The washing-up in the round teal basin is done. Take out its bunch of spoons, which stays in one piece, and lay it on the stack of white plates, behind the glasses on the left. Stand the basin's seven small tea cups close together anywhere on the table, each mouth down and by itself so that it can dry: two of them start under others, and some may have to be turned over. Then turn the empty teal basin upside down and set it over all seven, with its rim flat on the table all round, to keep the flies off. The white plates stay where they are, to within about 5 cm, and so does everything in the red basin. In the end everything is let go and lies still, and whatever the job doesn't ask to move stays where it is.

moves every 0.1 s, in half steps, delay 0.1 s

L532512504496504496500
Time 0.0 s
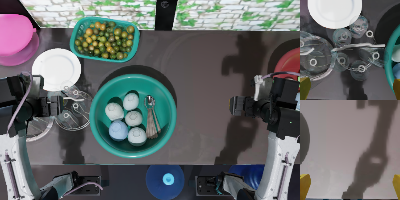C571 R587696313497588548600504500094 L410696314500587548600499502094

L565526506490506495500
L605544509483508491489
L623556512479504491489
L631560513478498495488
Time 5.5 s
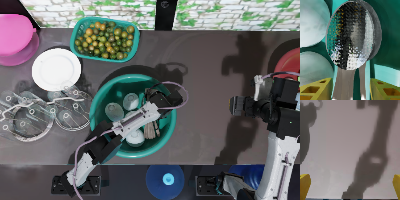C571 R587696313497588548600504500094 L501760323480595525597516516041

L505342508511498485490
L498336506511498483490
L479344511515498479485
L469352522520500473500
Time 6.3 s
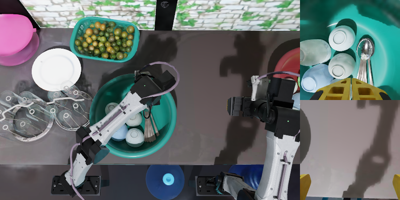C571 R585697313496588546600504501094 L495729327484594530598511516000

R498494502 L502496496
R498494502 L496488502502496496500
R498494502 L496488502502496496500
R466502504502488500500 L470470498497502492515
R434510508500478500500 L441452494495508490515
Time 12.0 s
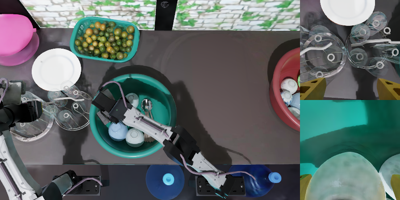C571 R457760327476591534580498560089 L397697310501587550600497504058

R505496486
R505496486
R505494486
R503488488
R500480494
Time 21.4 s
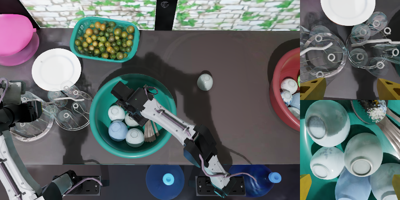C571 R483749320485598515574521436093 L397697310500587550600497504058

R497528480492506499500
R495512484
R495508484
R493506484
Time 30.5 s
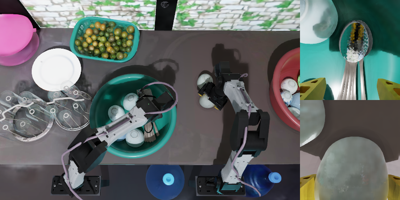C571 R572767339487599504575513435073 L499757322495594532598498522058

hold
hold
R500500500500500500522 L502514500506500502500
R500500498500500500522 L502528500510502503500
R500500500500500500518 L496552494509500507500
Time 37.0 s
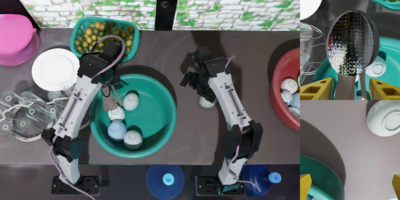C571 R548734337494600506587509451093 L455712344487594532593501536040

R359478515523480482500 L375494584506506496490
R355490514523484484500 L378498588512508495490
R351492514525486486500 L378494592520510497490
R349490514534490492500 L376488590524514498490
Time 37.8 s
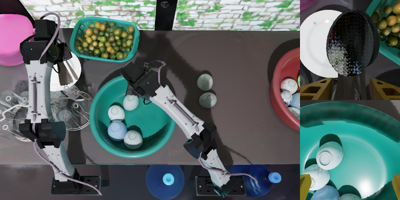C571 R494731337496595532597512477093 L408711371485586549592494539040

R411546512530512500500 L390514571519520513490
R451584517515516489500 L422552559505520508490
R477602520507516484500 L449568547498518504490
R491586521505512486500 L478584532488516499490
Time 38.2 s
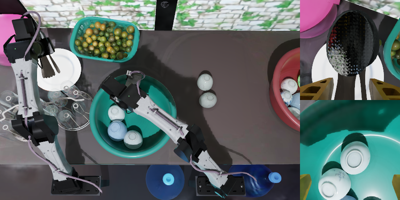C571 R480741336497591542597513477093 L389717380481582554593498536040

R493566518507508491500 L493600520482512493490
R493532514508506497500 L501614516477510491490
R498518506506504498500 L499618512477506489490
R496508506506502498500 L497600512483506491490
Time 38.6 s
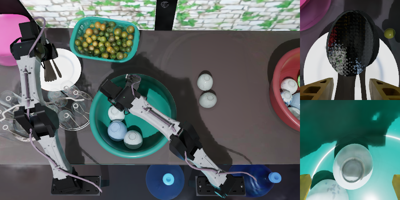C571 R480751338502591542596510474093 L388734382485589544595500532040

R498508504 L497586510487504493490
R496502506506502498500 L497564512496504494490
R496502504 L497554512
R494502504 L497544510
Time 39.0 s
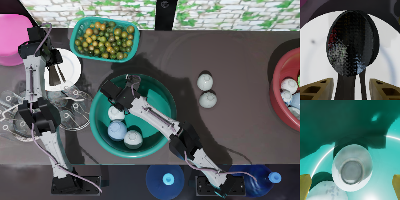C571 R480752338503590543596509473093 L388749382487592536595501532040

R494502502 L498536506
R494502504 L497520508504504496490
R496498504 L497510510506504498490
R496494504 L497502510506504498490
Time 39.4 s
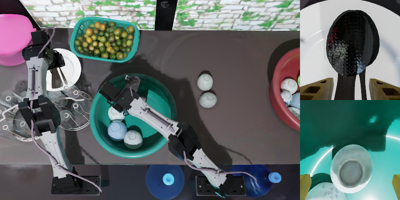C571 R480753338505590544596507473093 L388756382487593534595501532040

R494490504 L497496510506504498490
R496492502 L497490512508504497490
R498494502 L497490512508504497490
L497490510506504498490
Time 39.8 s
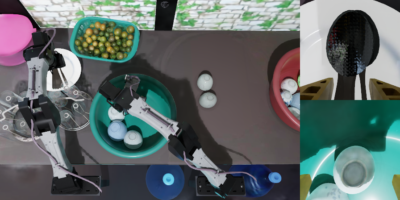C571 R479752338504589545596509473093 L388757382488593534595501532040

L497486510508504497490
L497486510508502497490
L497486508506502498490
L498490502
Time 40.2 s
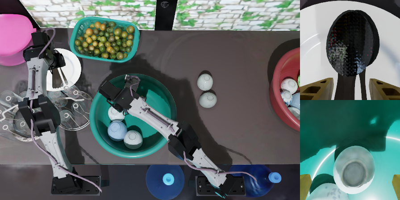C571 R479752338504589545596509473093 L388757383489593536595500530040

L498490502
L500490502
L500490502
L498490502
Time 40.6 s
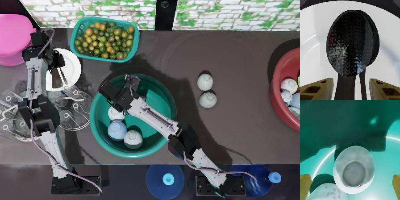C571 R479752338504589545596509473093 L388757383490593537595499530040

L498490502
L498490502
L498490502
L498490502
L498490502
L498490502
L500492502
L500494502
L500494502
L500494500
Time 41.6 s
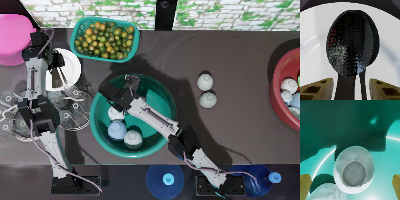C571 R479752338504589545596509473093 L388756383490592537595499530040

hold
hold
hold
hold
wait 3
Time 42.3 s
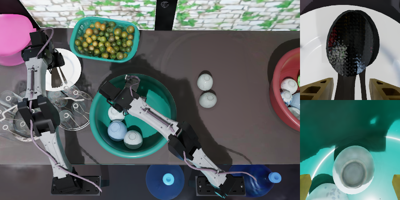C571 R479752338504589544596509473093 L388755383490592538595499530040

L500504498
L500508498
L500506498
L500512500
L500516502
L500520504
L500524504
L500528504
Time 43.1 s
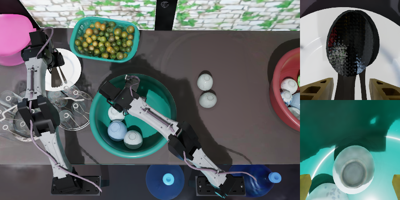C571 R479752338504590544596509473093 L388755384489592538595499530040

L502534502
L502540498
L502544496494500498490
L504542496494500498490
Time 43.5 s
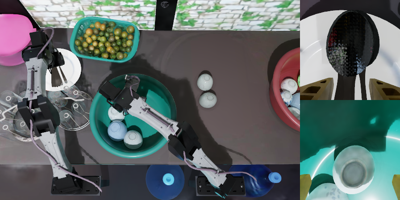C571 R479752338504590544596509473093 L388756384489591539595498530040

L502540498
L502536498
L502532498
L502532498
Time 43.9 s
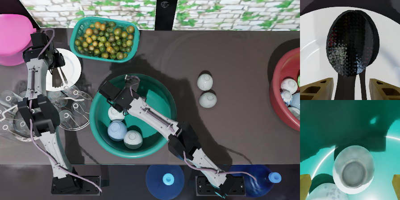C571 R479752338504590544596509473093 L388757384489591539595498530040

L502530498
L502530498
L502530498
L502530498
L502530498
L502530496
L502528496
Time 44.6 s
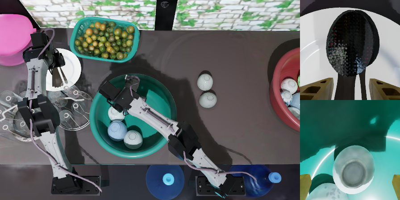C571 R479752338504590544596509473093 L388757385489591540595498530040

L504528496
L502528496
L500500500500500500490
L500500500
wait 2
R498516500 L500498500500500500524
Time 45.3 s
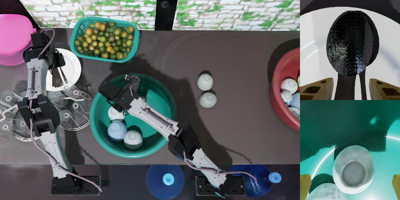C571 R479752338504590544596509473093 L388758385489591539595498530040

R498532502 L500498500500500500524
R500554500 L500498500500500500520
R502564498 L500494500
R502556498 L500466500
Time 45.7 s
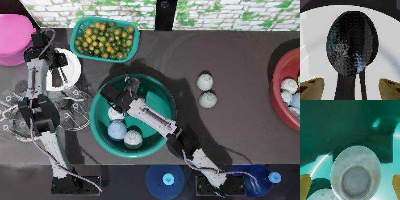C571 R479760339504589545596509473093 L388759385489591539595499530062

R504544498 L500440500
R500522500 L498392506510500503500
R502512498 L497354514522500507500
R500504500 L497328512535500508500
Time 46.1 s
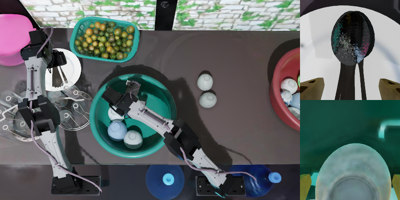C571 R479766338504590544596509473093 L388753383490592537595499530062

L499300508545500511500
L498286506549500511500
L500288498547500511500
L502348496533500508500
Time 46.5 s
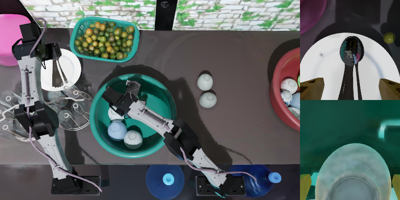C571 R479766338504590544596509473093 L388732385486585551595497530062

L500400498522500507500
L500432498516500505500
L500438496514500503500
L501440492512500503500
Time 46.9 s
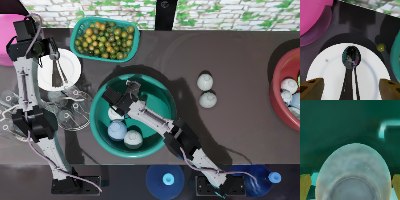C571 R479766338504589544596509473093 L387724386485581557596497529062

L501442490510500503500
L501444492510500503500
L502458494508500501500
L500476496
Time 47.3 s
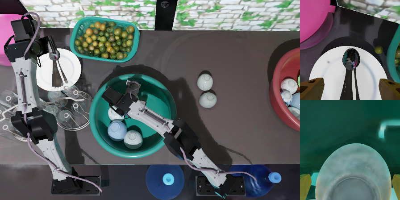C571 R479766338504589544596509473093 L388718386484578560596497529062

L500492500
hold
hold
hold
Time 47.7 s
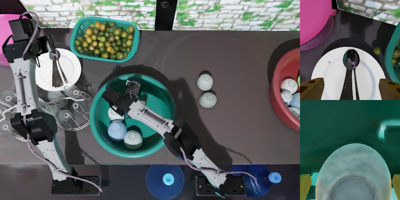C571 R479766338504589544596509473093 L388716385484578561596497529062

L500504502
L500506502
L500506502
L500506502
L500508502
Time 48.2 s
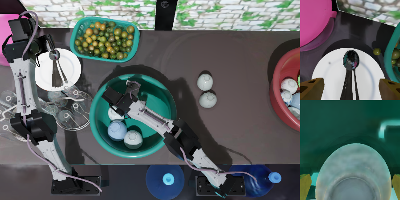C571 R479766338504589544596509473093 L388715385484577562596497529062

L500510500
L500510500
L500510500
L500510500
L500510500
L500508500
L500508500
R500502500500500500460 L500508500
R500502500500500500460 L500508500
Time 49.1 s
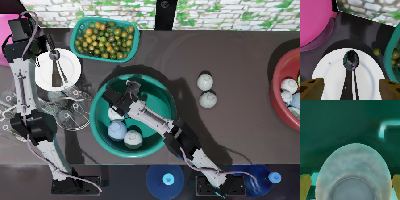C571 R479766338504589545596509473082 L388715385484577562596497529062

R502502500500500500460 L500508500
R502502500500500500460 L500506500
R502502498500500498460
R502502498498500498460
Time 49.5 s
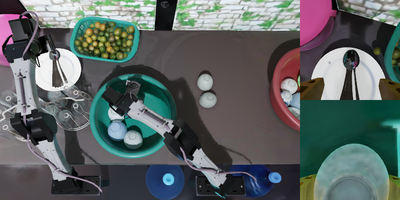C571 R479766339504589545596510473069 L388716385484578561596497529062

R500484502
R496464504
R489428509502500504490
R481396513507500510490
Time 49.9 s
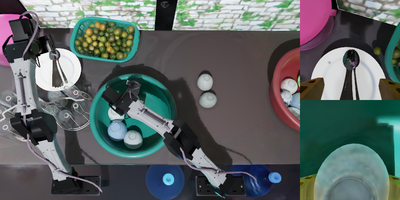C571 R480765337507590542596505473069 L388716385484578561596497529062

R483360513515504519490
R485344511522508527490
R504334506522516529490
R516300507526522536490
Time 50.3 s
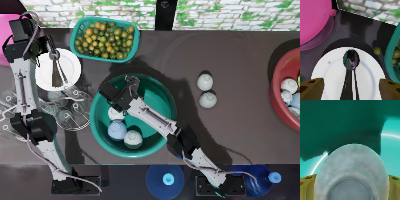C571 R480754338506590543596508472069 L388717385484578561596497529062

R547302517524532534490
R582326523518540527490
R622378532507550514490
R649420540498558504490
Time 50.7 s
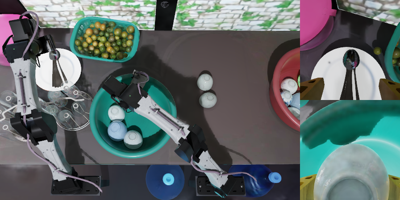C571 R488735337505589546590516459069 L388717385484578561596497529062

R659440542496560500490
R653440540500562504490
R651440536506562506490
R652438530508562505490
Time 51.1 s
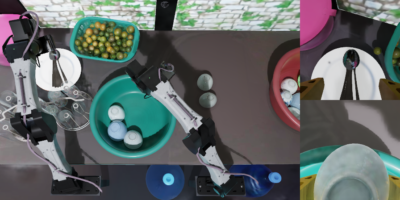C571 R515734343523592533573506432069 L388717385484578561596497529062

R650450524512562505490
R648468518512562505490
R625510512512558503490
R603540511514552503490
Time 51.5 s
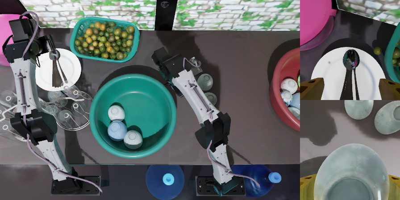C571 R540734348533592523547505412069 L388717385484578561596497529062

R570566503510540501490
R548578499510530499490
R528572498510518499490
R520564497508512499490
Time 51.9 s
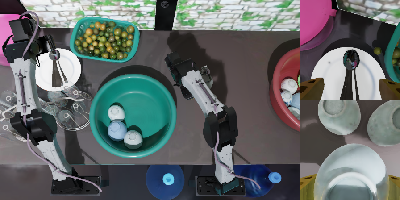C571 R550752349536591518529507405069 L388717385484578561596497529062

R514546499508508499490
R514538501508506499490
R512528501506504498490
R512520499
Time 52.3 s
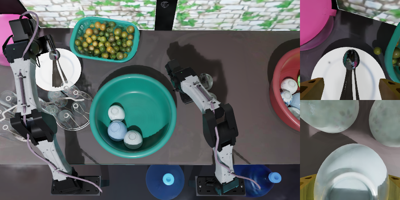C571 R551764348536591519527510404069 L388717385484578561596497529062

R512512501
R512510503
R512506501
R512502501
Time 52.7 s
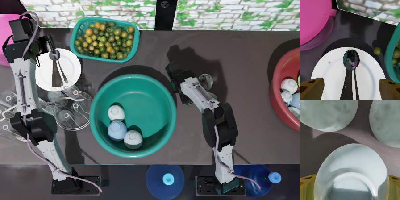C571 R551766348536591520526511404069 L388717385484578561596497529062

R512502501
R510500503
R510500503
R510500503
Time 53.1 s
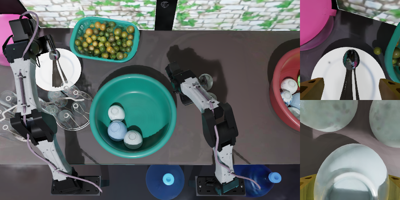C571 R551767348536591520526511404069 L388717385484578561596497529062

R510498503
R508498501
R504498502
hold
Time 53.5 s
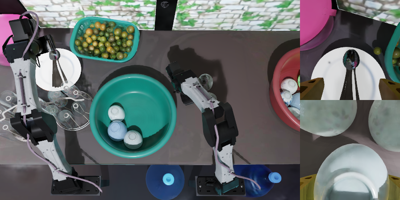C571 R552767348537591520525511404069 L388717385484578561596497529062

hold
hold
R498500500500500502526
R498500500500500502526
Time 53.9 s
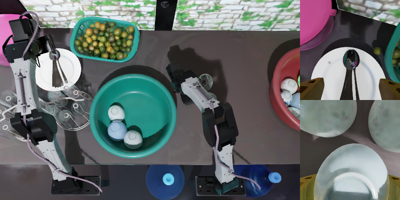C571 R553767348538590520525511404071 L388717385484578561596497529062

R498500500500500502520
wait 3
R498482500
R498464502
R494426506
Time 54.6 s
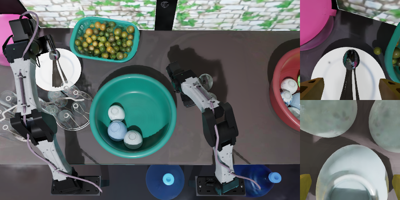C571 R553767348538590520525510404093 L388717385484578561596497529062

R491390517
R477358516505490508500
R468342504501482512500
R443342482495462518500
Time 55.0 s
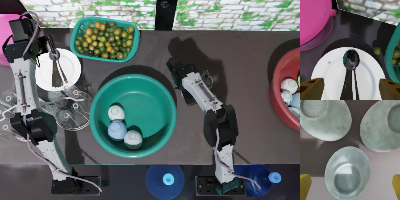C571 R553754346540591514526503404093 L388717385484578561596497529062

R422348465489448523500
R390380437484430527500
R366410421482418529500
R355444399476408528500
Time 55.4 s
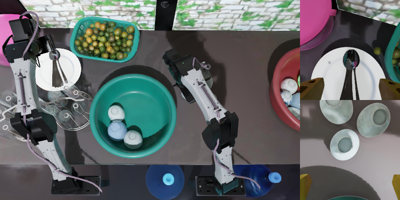C571 R544736341530594513547497412093 L388717385484578561596497529062

R352458390474404528500
R354462383474404528500
R359466375472404528500
R361470375474402530500
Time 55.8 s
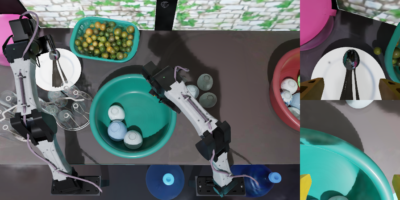C571 R520734326515598509582492444093 L388717385484578561596497529062

R359468375476402532500
R360466377480402535500
R358468379480404537500
R379502394474412530500
